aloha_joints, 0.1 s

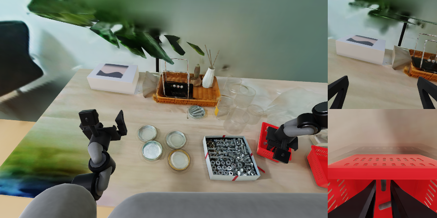R joints -24 67 -36 -85 -59 -50 -44, 414 -392 17, 0 0 -100, 49 87 0, 18. L joints 48 20 15 -148 23 8 -3, 449 250 186, 100 0 0, 0 -99 15, 89. Torso joints 614. Base. Camera 66 60 614, 69 -1 -72, 0 -100 1
[0.843, 0.347, 0.261, -2.587, 0.401, 0.142, -0.061, 0.99, -0.425, 1.166, -0.632, -1.477, -1.023, -0.879, -0.771, 0.21, 0.614, 0.000, 0.000, 0.000]

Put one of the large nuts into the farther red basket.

[0.843, 0.347, 0.261, -2.587, 0.401, 0.142, -0.061, 0.99, -0.441, 1.191, -0.640, -1.502, -0.981, -0.877, -0.789, 0.22, 0.614, 0.000, 0.000, 0.000]
